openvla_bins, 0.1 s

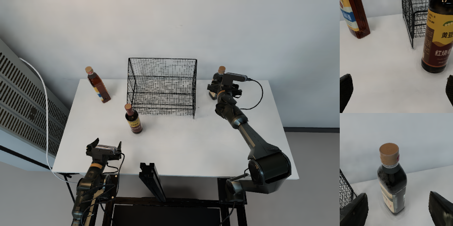R 249 -137 904, 19 -50 84, 98 19 -11, 65. L -284 139 906, 10 -61 79, 99 15 -1, 100. Camera 982, -2 -48 -87

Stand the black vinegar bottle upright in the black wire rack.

127 124 130 129 129 128 166 128 128 128 128 128 128 255
